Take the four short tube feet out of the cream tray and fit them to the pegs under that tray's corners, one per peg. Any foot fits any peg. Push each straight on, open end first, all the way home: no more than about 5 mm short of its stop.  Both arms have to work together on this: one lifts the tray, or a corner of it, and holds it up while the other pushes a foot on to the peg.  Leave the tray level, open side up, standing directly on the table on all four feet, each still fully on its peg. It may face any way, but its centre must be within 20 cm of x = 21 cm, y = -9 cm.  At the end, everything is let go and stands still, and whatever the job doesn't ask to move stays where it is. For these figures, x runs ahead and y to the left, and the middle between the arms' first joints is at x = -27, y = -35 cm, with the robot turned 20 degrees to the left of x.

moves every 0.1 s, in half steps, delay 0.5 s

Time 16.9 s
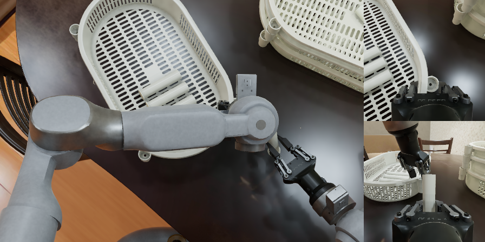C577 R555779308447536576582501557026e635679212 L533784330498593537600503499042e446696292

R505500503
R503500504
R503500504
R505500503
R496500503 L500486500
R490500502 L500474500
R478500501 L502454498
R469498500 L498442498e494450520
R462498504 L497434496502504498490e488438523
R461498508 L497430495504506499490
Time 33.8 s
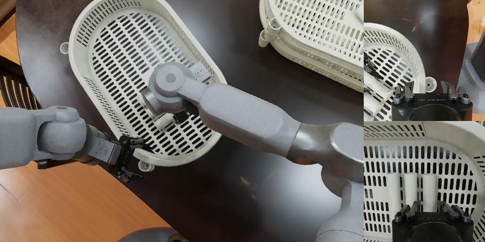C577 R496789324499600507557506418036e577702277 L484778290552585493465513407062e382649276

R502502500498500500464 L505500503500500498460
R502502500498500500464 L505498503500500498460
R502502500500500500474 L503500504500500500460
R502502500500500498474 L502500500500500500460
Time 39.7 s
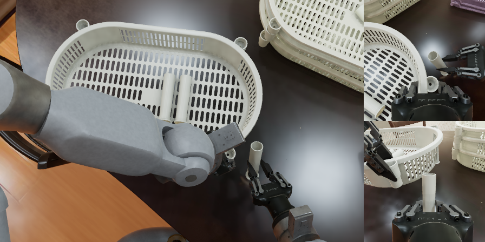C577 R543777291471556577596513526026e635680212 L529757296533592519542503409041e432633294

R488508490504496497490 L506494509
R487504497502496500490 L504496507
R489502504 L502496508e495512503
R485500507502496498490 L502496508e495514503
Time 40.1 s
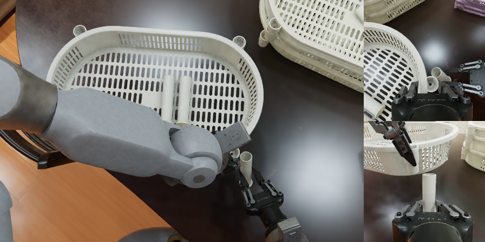C577 R538780287468554578594506534026e634684214 L531757296532593520547503412041e433635295

R486498509 L502496510
R486496511 L502496510
R489496508 L500496510
R495496505 L500496510
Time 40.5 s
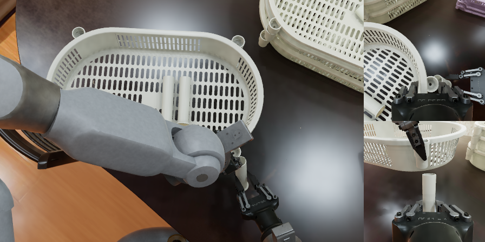C577 R536781286467553578593504536026e633686216 L532757296532593520547503412041e433635295

L500496510
L500496510
L500496510
L502496508
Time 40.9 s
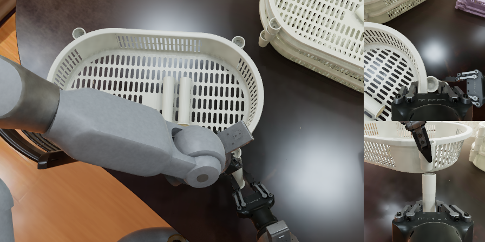C577 R533781287466553578592503538026e632688217 L532757296532593519547503412041e433637295

L501496506
L501498504
hold
hold
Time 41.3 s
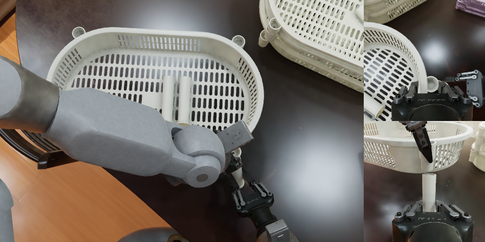C577 R533781288467553578593502538026e632688217 L532757296532593520547503412041e433637295

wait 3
R498496502502498500490
R497492505
R497490507504500499490
R497490507
R496494509
R496496511
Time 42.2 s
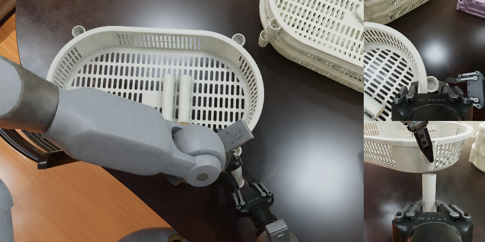C577 R533781288466552578592503538026e632688218 L532756297532593520547503412041e433637295

R497496513
R496498511
R493500516518500507490
R492500520531500512490
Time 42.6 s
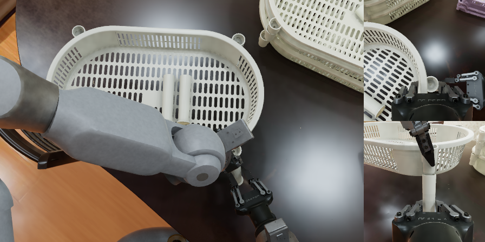C577 R532779289466551579592502538026e632688218 L532756297532593521547503412041e433636295

R497514513531500512490 L501500494
R497512513533498511490 L501500494
R498508511528498508490 L501500496
R500504508522500508490e483538487
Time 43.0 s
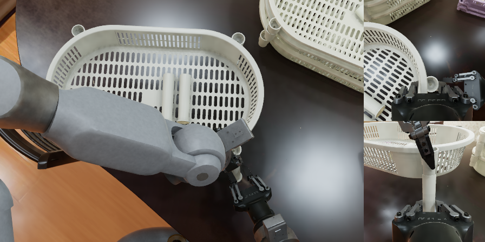C577 R531777293465545582592502538026e631691219 L532756298532592521547504412041e432636295

R501492506515500505490e492524479
R502486502509502502490
R502480500
R502480498
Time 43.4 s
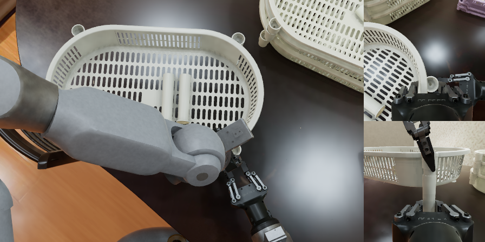C577 R529776296461523589592502539026e627699221 L532756297532593521547504412041e432636295

R500476500502498502490
R498472502
R496484501e503500483 L496504501
R492494500e496510482 L494506499
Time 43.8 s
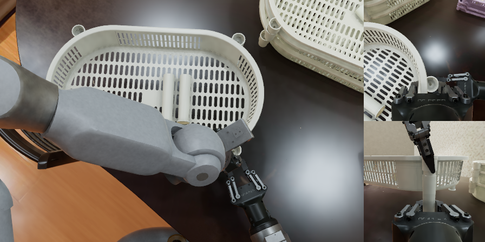C577 R529774297461513591592501539026e626703219 L532756297532593521547503412041e432636295

R492500500 L494506499
R494502501 L496506501
R496500501 L496504501
hold
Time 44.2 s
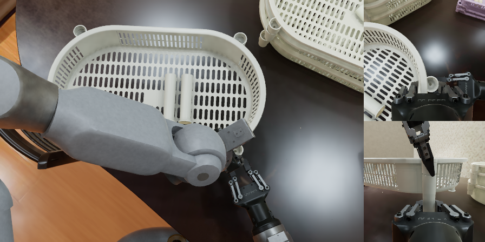C577 R530772297461514591592500539026e627701217 L533755297533592521547503412041e432636295

hold
hold
hold
hold
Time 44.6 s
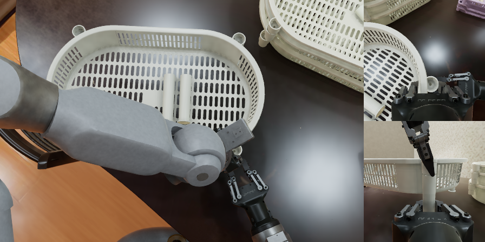C577 R529772297461513591592501539026e626703216 L532756297532592521547503412041e432636295

R498498500500500500518
R498498500500500500518
R500498500500500500515
R502504498500502500505 L504496501
R502504498 L504496501
R504508497 L504496501
R506508499 L502498500
R517508474 L502498500
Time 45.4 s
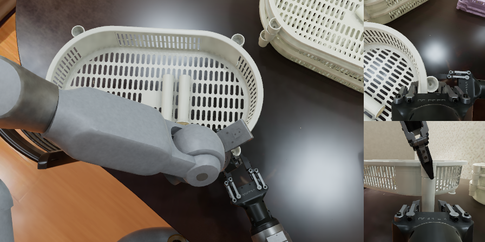C577 R529772297460512591592501540041e626703216 L531757297532593520547503412041e432637295

R528508447
R535514431
R531512432
R522510457 L528512506499488494490
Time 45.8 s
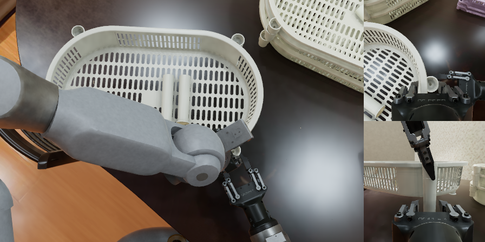C577 R528771297461511591592501540043e626703215 L531756297532593520547503412041e432637295

R512510477e505492476 L553524511500478488490
R507504492e502496481 L542522504498486492490e513562516
R507506494 L534518505499488494490e501570514
R505506497 L539518510500484490490
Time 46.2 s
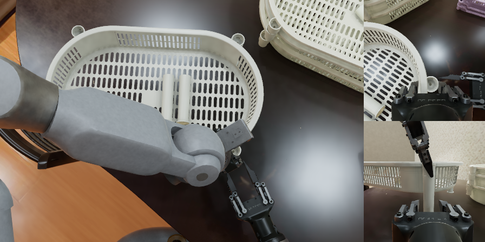C577 R533771286461510591592501540043e628701211 L532756297532593521547503412041e433638296

R504506497 L540518506498486490490
R504506499 L527512503499492494490
R504506499 L522512506499494496490e498554502
R504506497 L519514502499494496490e495564503
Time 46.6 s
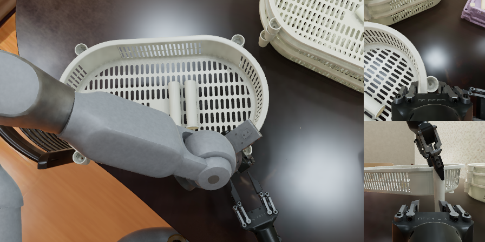C577 R534771284461511591592501539043e629700208 L539760299534591524557500418041e436645298

R504506497 L515514501499494496490
R504506499 L513510503499494496490
R504506499e501498485 L513508501e500536498
R504506497e501498485 L510510498e496542499
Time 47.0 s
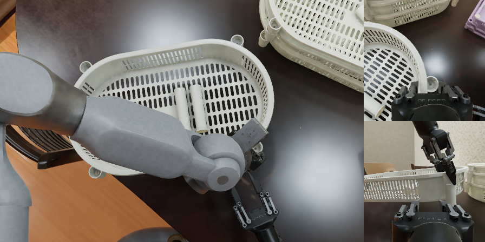C577 R534771284461511591592501539043e629700208 L545763300537589527563497423041e438654299

R507508496 L504514499
R508508498 L500514502
R506506499 L500508502500500500522
R506506499 L500504500500500500522e496518499
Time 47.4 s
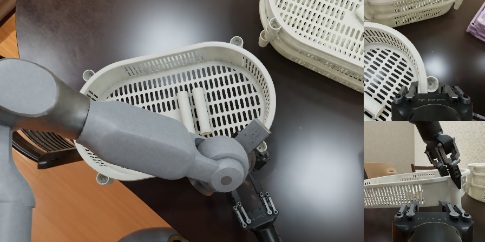C577 R534771284461511591592501539043e629700208 L548765301538588528566495425041e437662299

R506506499 L502502498500500500519e496516499
R506506499 L499504496498500500506
R504506499 L499502496
R502504498 L499504496
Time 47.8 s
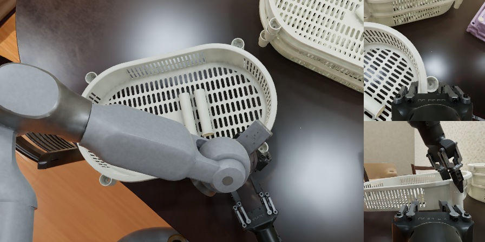C577 R534771284461511591592501539043e628700206 L549768301538588528567495426043e437668299

L499504496
L499504496
R502504498 L499504496
R502504498 L499504496
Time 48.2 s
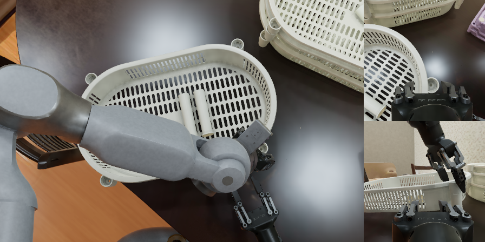C577 R534772284461511591592501539043e629700206 L549767301538588528567495426062e436669299

L499502496
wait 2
R502502500500500500492 L491486496
R502502500500500500492 L482470493
R502502500500500500494 L463462489
L447466480e435504493
L448474478e439510490
L450480474500508498500
L440482476500516500500
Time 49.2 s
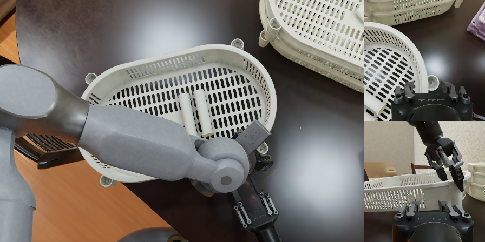C577 R534772283461511591592501539039e629699206 L547766300538588528567495426062e434669298

L437486481500516500500
R500492500492498500500 L439488480500520500500
R498484500484498501500e518464486 L432492479500526500500
R496472503484498503500e517460484 L435492483500524500500
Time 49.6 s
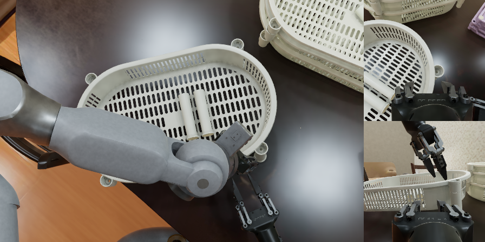C577 R535772283461511591592501539036e629699206 L536760297539588527565494425062e421667296

R495462503480500504500 L433496483500524500500e440442468
R493454506476498503500 L433496483502526500500e441434463
R488444509478496505500 L430496490502524502500
R491446516478498503500 L432500486502524502500
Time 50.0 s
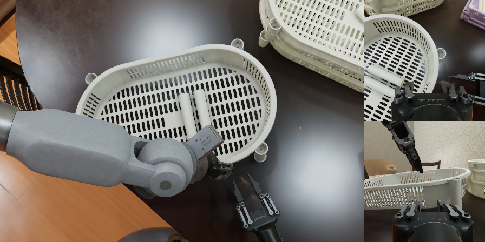C577 R535772283460518590592503540036e630695205 L522757294543588521553494415062e406661292

R490448522478498501500 L430500490502524500500e447458452
R489444525480496500500 L434502487500522500500e458452456
R490452533479496498500 L433502494504522499500
R490458541481496498500 L430504490504524499500
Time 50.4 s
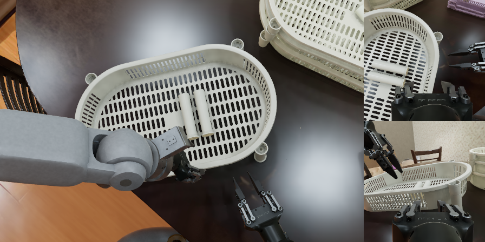C577 R535766283459532585591512539036e634684203 L509757291546588513536495407062e392652283

R489460543483496497500 L434506489502522500500e466466454
R491470547483498495500 L437506491504524499500e473466459
R488474551483498495500 L429510494506524499500
R488476550483496495500 L434512495504520499500
